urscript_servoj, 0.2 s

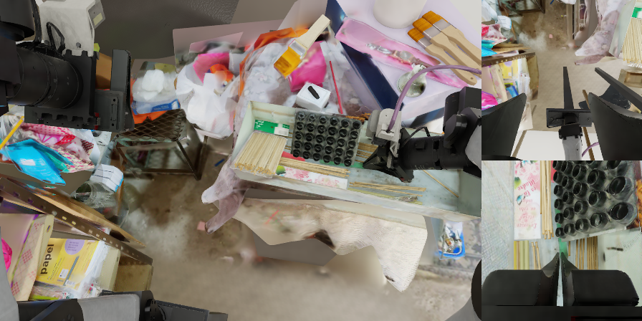R joints -7 110 74 -51 -53 -89, 365 -155 65, 12 79 -60, 99 -12 5, 2. L joints 12 85 111 -87 5 10, 272 280 310, 49 2 -87, 2 -100 -1, 87. Camera 58 0 716, 39 14 -91, 17 -98 -8
servoj([-0.1168, 1.9136, 1.2968, -0.8958, -0.9286, -1.5585]) # right
rq_move(250) # right
servoj([0.2131, 1.4769, 1.9429, -1.5257, 0.0824, 0.1741]) # left
rq_move(0) # left

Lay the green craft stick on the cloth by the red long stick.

servoj([-0.1187, 1.9245, 1.2660, -0.8515, -0.9544, -1.5538]) # right
rq_move(255) # right
